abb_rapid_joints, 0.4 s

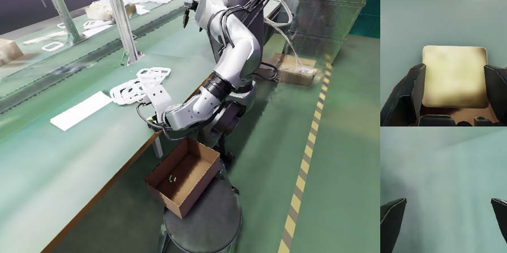R joints -53 -83 35 -28 40 37 61, 227 -121 100, 2 53 -85, 100 -5 -1, 81. L joints 55 41 34 14 -43 -25 -62, 35 353 14, 73 -26 -64, -34 -94 -1, 54. Camera -294 632 424, 41 -54 -73, -82 -57 -4
T_ROB_R: MoveAbsJ [-53.0,-82.7,35.1,-27.9,40.3,37.0,61.0], vmax, fine, tool0;
T_ROB_R: g_MoveTo 81.2;
T_ROB_L: MoveAbsJ [55.1,40.9,34.2,13.9,-42.9,-24.7,-62.1], vmax, fine, tool0;
T_ROB_L: g_MoveTo 54.2;

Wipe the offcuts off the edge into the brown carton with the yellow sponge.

T_ROB_R: g_MoveTo 81.7;
T_ROB_L: MoveAbsJ [56.6,44.1,35.3,8.3,-44.5,-19.0,-58.0], vmax, fine, tool0;
T_ROB_L: g_MoveTo 12.6;
